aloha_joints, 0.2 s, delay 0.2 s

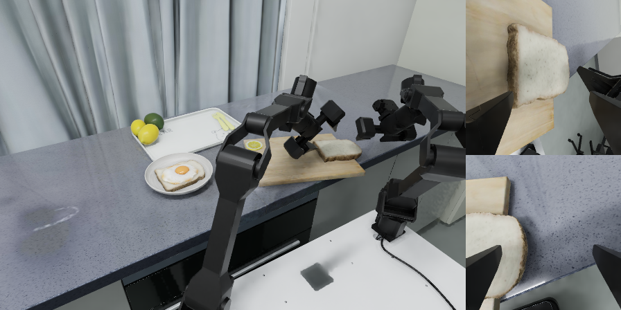R joints -46 55 48 -52 -22 -18, 209 -411 61, 60 -8 -80, -33 -93 -15, 85. L joints -58 119 106 -29 22 -55, 244 -235 96, 5 -79 -61, -25 -61 76, 70. Camera -288 383 545, 72 -41 -55, -49 -87 0
[-1.010, 2.071, 1.851, -0.501, 0.383, -0.963, 0.81, -0.806, 0.967, 0.835, -0.908, -0.382, -0.310, 0.99]

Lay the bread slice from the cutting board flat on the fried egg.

[-1.020, 2.108, 1.892, -0.500, 0.393, -0.984, 0.81, -0.806, 0.966, 0.835, -0.907, -0.382, -0.310, 0.99]
